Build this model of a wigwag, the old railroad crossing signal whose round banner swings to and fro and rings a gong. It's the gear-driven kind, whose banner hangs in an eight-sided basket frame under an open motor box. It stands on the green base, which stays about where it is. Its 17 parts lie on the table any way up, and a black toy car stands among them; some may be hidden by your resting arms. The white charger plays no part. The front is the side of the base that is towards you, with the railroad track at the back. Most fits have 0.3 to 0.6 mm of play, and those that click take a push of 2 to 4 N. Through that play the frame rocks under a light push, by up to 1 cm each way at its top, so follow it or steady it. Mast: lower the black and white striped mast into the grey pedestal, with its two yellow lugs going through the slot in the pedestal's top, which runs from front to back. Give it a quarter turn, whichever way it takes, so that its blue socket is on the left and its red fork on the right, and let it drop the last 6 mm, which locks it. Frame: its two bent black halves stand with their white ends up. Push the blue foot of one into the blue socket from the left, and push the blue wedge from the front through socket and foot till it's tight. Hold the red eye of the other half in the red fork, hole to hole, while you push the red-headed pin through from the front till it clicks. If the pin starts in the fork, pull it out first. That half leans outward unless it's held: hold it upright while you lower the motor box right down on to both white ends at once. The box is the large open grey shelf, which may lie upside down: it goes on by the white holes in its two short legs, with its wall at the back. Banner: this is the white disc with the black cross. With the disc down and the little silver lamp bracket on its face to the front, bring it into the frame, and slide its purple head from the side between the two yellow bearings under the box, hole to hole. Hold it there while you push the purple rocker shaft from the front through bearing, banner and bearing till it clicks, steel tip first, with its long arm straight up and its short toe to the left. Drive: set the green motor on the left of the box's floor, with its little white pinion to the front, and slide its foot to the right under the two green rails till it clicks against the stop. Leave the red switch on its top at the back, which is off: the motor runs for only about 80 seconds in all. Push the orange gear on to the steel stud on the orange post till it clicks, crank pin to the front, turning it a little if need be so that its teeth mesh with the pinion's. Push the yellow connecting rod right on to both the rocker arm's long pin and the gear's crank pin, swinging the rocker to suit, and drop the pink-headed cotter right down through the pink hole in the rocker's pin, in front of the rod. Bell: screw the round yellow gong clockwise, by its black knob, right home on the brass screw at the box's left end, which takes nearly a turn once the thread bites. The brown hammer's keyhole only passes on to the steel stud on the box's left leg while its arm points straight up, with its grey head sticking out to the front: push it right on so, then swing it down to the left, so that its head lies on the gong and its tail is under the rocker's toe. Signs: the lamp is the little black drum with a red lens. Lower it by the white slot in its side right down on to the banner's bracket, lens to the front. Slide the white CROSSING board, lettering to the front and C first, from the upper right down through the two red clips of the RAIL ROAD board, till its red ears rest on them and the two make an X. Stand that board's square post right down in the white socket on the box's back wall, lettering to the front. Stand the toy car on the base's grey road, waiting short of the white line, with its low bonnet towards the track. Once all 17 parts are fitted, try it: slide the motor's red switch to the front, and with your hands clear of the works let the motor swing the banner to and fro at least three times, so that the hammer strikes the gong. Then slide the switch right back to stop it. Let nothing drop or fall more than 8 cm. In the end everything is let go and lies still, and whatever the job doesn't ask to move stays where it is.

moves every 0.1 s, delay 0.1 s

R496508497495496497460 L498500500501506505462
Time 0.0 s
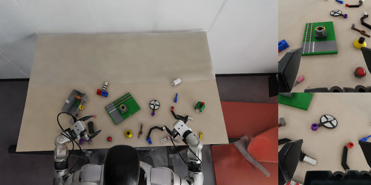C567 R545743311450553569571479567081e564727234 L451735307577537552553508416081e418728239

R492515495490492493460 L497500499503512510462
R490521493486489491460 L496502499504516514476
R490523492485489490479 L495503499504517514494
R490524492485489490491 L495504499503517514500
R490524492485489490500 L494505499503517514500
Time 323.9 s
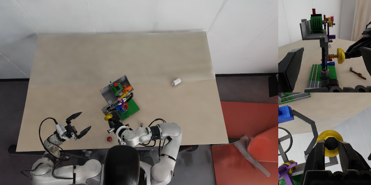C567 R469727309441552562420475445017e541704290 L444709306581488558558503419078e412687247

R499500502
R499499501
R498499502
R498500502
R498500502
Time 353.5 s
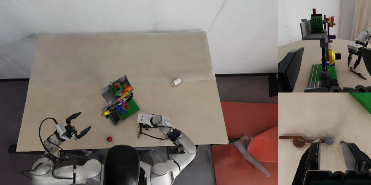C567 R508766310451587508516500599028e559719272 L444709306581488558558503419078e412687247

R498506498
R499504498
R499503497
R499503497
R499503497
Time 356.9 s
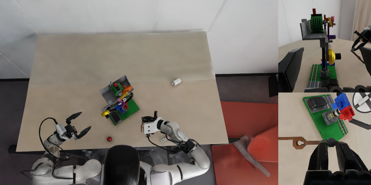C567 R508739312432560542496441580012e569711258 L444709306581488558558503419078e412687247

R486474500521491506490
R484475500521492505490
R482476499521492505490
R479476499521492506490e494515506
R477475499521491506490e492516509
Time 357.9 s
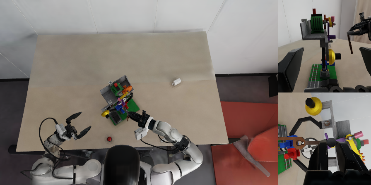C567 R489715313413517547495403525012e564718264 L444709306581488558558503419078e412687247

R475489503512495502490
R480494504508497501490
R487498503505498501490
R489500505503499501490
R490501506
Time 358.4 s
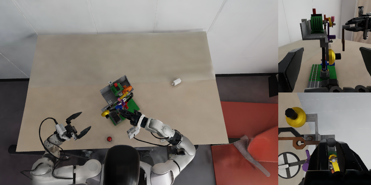C567 R479709314410506544497400508012e558720272 L444709306581488558558503419078e412687247

R490500506501498501490
R492501505501499500490
R492501505
R492500504501499500490
R492501505
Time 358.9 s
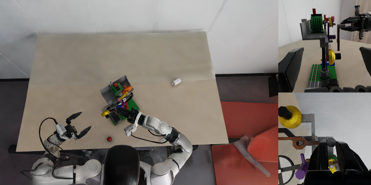C567 R476708317410504543498400505012e555720275 L444709306581488558558503419078e412687247

R493501503501499500490
R495501501
R497501500
R498501499
R498501499
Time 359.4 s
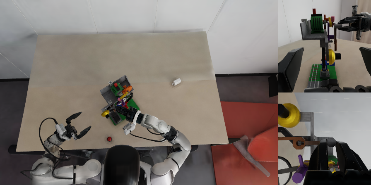C567 R474709318410504542497400504012e554720276 L444709306581488558558503419078e412687247

hold
hold
hold
hold
R499499500500499501490
R499499501
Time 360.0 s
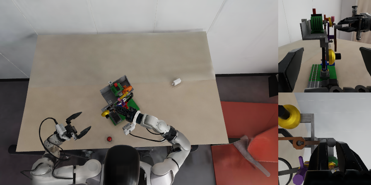C567 R474709318409504542498400504012e554721276 L444709306581488558558503419078e412687247

hold
R500500501500499501490
hold
hold
hold
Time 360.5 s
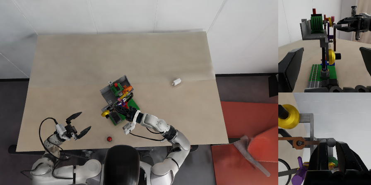C567 R474709318409503541499400504012e553721277 L444709306581488558558503419078e412687247

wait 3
R499500501
R498500501
R498500502
R499501502
R499501502
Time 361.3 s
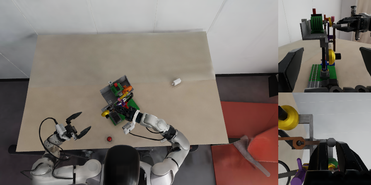C567 R473709319409502540499400504012e553721277 L444709306581488558558503419078e412687247

hold
R499500502
R499500502
R499500502
R499500502
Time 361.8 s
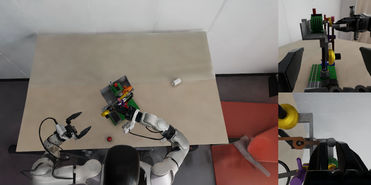C567 R473709319409502541499400504012e552720278 L444709306581488558558503419078e412687247

R498500502
R498500502
R498500502
R498500503
R498500503
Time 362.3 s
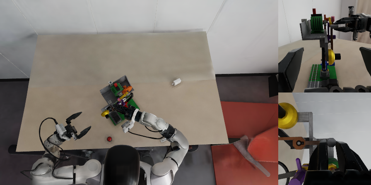C567 R472709320409502541499400504012e552720278 L444709306581488558558503419078e412687247

R498500503
R498500503
R498500503
R498500503
R499500504
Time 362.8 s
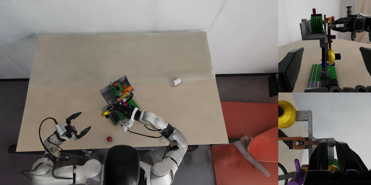C567 R471709321409502540499400504012e551720279 L444709306581488558558503419078e412687247

R499499504
R499499504
R500500500
R500500500500500500490
R501500499
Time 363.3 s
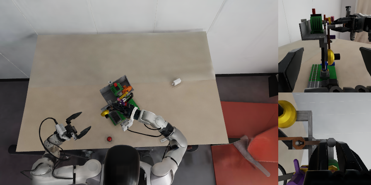C567 R471709322408503540499400504011e550720280 L444709306581488558558503419078e412687247

hold
hold
hold
R498500498504501495490
R496501496509502489490
R496501496509502489490
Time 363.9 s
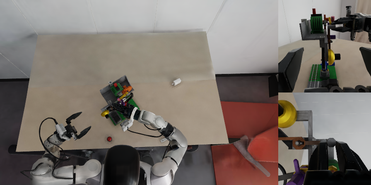C567 R471709321408505540496400502011e550719280 L444709306581488558558503419078e412687247

R496502496510501488490
R495502497511501486490
R496502497510500488490
R496503497510500488490
R495503497511500486490
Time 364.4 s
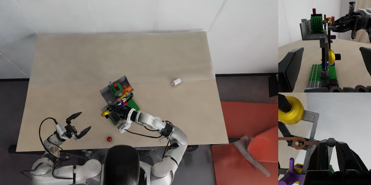C567 R469709320411516542478403488011e550715282 L444709306581488558558503419078e412687247

R496503498509500488490
R497503498509501487490
R496504497511500486490
R497503498510500488490
R497504499510500488490
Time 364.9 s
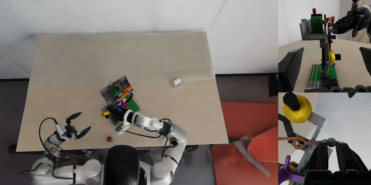C567 R467711318414527544459412475011e548711285 L444709306581488558558503419078e412687247

R496505499511501486490
R497504499509501488490
R497505499509501488490
R497506499511500486490
R498505500509500488490
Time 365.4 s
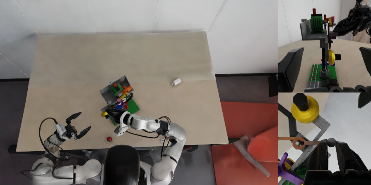C567 R465712317421538548442427463012e546706287 L444709306581488558558503419078e412687247

R498505500510500487490
R497506500511501485490
R498505501510501488490
R499506501510501488490
R499506501511500486490
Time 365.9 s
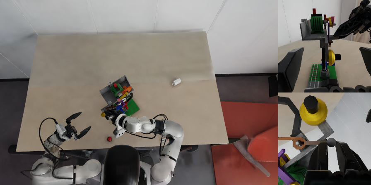C567 R464714316428545553431445454012e542701289 L445709306581488558558503419078e412687247

R499505501509501488490
R499506502510501488490
R499506502512501486490
R499505503510501489490
R500505503510501489490
